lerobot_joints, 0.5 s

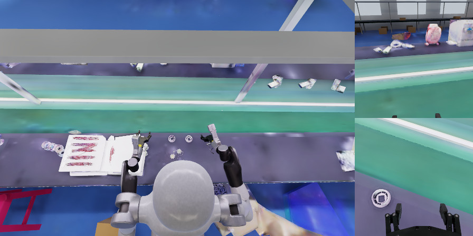R joints -2 32 -2 -125 31 67 -2, 455 -218 147, 72 20 -67, 34 -94 8, 69. L joints 18 12 -4 -122 -11 29 -7, 461 242 159, 95 -13 -29, -13 -99 0, 69. Camera 54 23 1224, 45 -2 -89, 0 -100 2
{"right_j1.pos": -2.0, "right_j2.pos": 31.6, "right_j3.pos": -1.6, "right_j4.pos": -124.5, "right_j5.pos": 31.3, "right_j6.pos": 67.3, "right_j7.pos": -1.7, "right_grip.pos": 100, "left_j1.pos": 18.3, "left_j2.pos": 11.6, "left_j3.pos": -4.2, "left_j4.pos": -121.8, "left_j5.pos": -10.8, "left_j6.pos": 29.4, "left_j7.pos": -7.0, "left_grip.pos": 100}

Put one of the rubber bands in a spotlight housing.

{"right_j1.pos": 17.5, "right_j2.pos": 55.9, "right_j3.pos": -25.3, "right_j4.pos": -124.8, "right_j5.pos": 62.5, "right_j6.pos": 68.1, "right_j7.pos": -13.1, "right_grip.pos": 100, "left_j1.pos": 15.9, "left_j2.pos": 14.5, "left_j3.pos": -10.5, "left_j4.pos": -126.1, "left_j5.pos": -15.0, "left_j6.pos": 36.8, "left_j7.pos": -10.1, "left_grip.pos": 100}
